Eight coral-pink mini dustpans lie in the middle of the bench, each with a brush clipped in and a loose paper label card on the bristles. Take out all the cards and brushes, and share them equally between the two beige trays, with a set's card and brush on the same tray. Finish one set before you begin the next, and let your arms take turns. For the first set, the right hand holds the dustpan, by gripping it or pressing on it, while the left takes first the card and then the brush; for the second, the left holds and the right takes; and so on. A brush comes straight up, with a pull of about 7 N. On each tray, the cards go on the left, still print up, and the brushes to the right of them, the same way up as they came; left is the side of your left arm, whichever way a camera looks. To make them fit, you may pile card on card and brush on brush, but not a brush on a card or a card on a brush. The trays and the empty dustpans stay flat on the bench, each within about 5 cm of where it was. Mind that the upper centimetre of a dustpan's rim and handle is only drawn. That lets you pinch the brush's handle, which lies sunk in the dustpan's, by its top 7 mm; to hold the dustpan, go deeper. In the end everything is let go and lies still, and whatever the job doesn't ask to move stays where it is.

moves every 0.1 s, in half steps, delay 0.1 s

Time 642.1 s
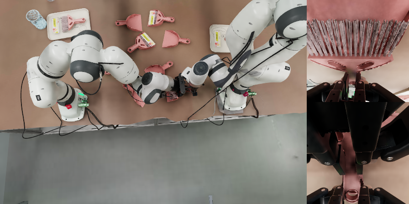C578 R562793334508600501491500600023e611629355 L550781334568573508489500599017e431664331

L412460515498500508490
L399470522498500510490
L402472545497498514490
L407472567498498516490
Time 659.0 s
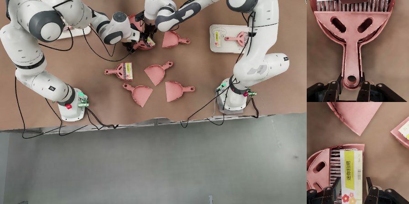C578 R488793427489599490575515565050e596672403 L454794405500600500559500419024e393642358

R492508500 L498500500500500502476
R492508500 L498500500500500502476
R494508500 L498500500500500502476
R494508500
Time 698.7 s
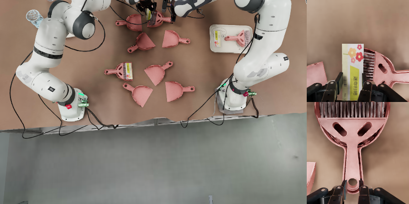C578 R530793465489599502514500599024e605657397 L487784474516599505598485492039e406677381

R506504516498488500490 L378462461497496503490
R505504522498478500490 L378466461
R500504525498472500490 L380466461499496504490
R495504521498476500490 L380466459
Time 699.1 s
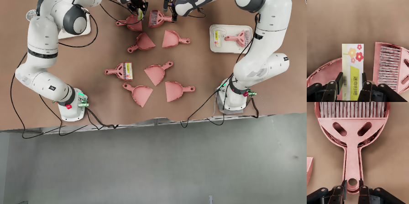C578 R533792467489599502507499600024e606657397 L470783472514599504599487494039e399667380

R491508518498480500490 L382464460500494502490
R490512514496486499490 L382464460500494502490
R489514510496492499490 L382464462501494502490
R489514510496494499490 L382466462
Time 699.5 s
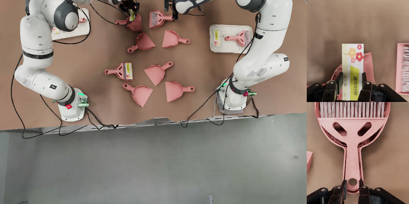C578 R533792468489599501500499600024e606658398 L457783471512599503599488497039e394661379

R489512510 L382466460501496502490
R492512508 L384466460501496502490
R492510508 L384466460501496502490
R494508507 L386466461501496502490
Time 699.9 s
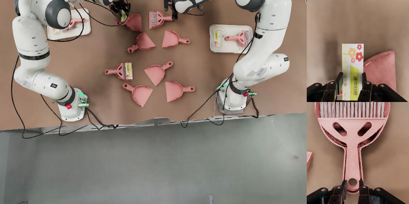C578 R532792469490599500498500600024e606659399 L442783470511599503599489499039e388656377

R497506503 L386466461501494502490
L389468459501494502490
L389468459
R501500496 L391468460501496502490
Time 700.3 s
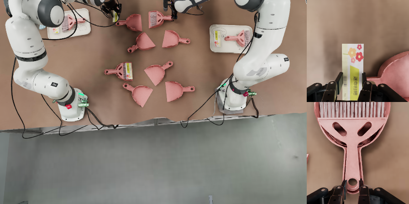C578 R531793470489599499497501600024e606661400 L427782468509600503600491502039e383651374

R503500497 L391468460
R503500497 L393468460501496502490
R503500497 L393468460501494502490
R503500497 L394470461501494502490
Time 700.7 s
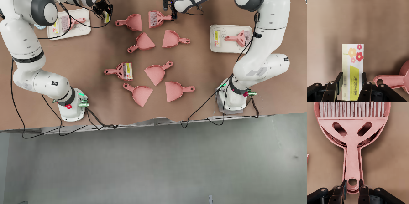C578 R531793470489599499497501600024e606661400 L410782467507600503600492504039e378647372

R503500497 L394470461502494500490
L394470461502496500490
L394470461504496501490
L397470459503496503490
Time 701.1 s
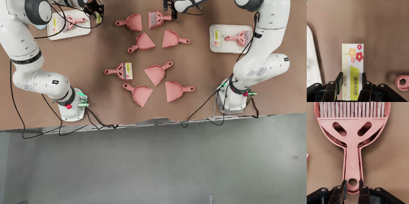C578 R531793470489599499497501600024e606661400 L397782466506600503600493507039e374645371

L399470460501496502490
L401472458501496502490
L401472460502496500490
L401472460502494500490
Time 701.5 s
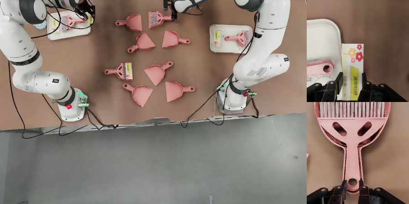C578 R531794470489599499497501600024e606661400 L380782464504600503599495509039e369643369

L401472460502494500490
L403472461504494501490
L405472461
L407474462504496501490
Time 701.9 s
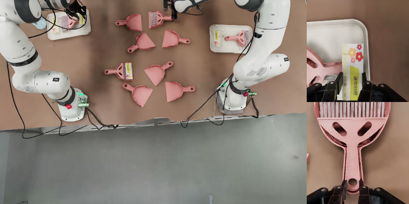C578 R531794470489599499497501600024e606661400 L367782463503600503599496512039e366642368

L407474460501496502490
L407474462501496502490
L409474462501496502490
L409474462502496500490
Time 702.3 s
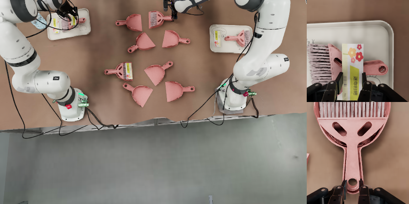C578 R531794469490599499497501600024e606660400 L351781461502600504599498514039e361642367

L409474462502496500490
L409474462502494500490
L410476463
L412476465502494500490
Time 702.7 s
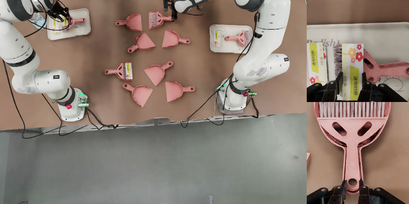C578 R532794469490599499497501600024e606660400 L335781459500600504599499517039e357642367

L413476468
L417490470502496500490
L422504476502496500490
L447526482
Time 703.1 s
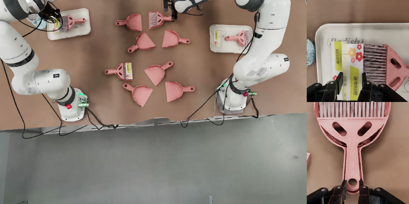C578 R532794469490599499497501600024e606660400 L323781456499600504598500519039e354642366

L472548489
L492550492
L501544496
L504522499
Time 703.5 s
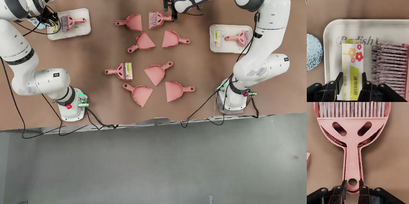C578 R532794469490599499497501600024e606660400 L318788455498600504598501519039e352645369

L504502499
L504490499
L503484497
L503484495502500499514
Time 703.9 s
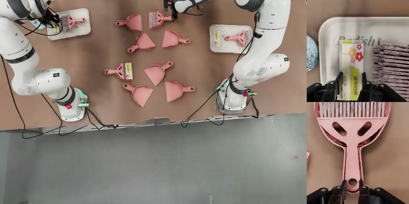C578 R532794469490599499497501600024e606660400 L318792455498600504598501519039e351647372

R496498501 L503484495502500499511
R496498501 L504456493502500499511
R496498501 L504428493
R496498501 L504430491
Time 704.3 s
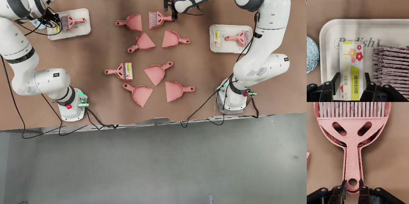C578 R532794469490599499498501600024e606660400 L317790456498600505598501519050e351646371

R496498501 L507424481
R496498501 L507428473
L506434469494498499500
L504440468494498499500
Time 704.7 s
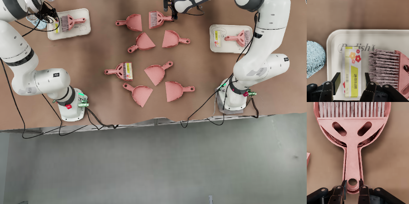C578 R532794469490599499498501600024e606660400 L318781459499600508598500519050e352642367

L502452468494498500500
L502460468494500500500
L501468465492500500500
L501470465491500502500
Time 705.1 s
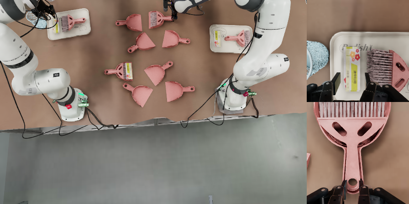C578 R531793469490599499497501600024e606660400 L318774459500600508598499519050e353640363

L500472467493500502500
L498470468493500502500
L498470468493500502500
L498476468493500502500
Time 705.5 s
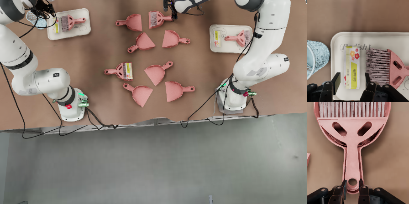C578 R531793469490599499498501600023e606660400 L318771458500600508598498519050e353639361

L498482468493500502500
L498488468491500502500
L498492467491500502500
L498492468491500504500
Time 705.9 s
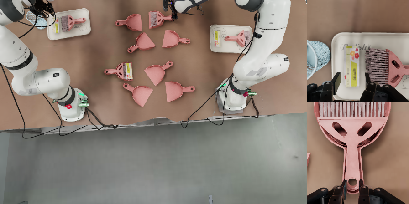C578 R531793469490599499498501600023e606660400 L319770458500600508598498519050e353638360

L497492470493500504500
L498490475495498503500
L503492482
L503494488
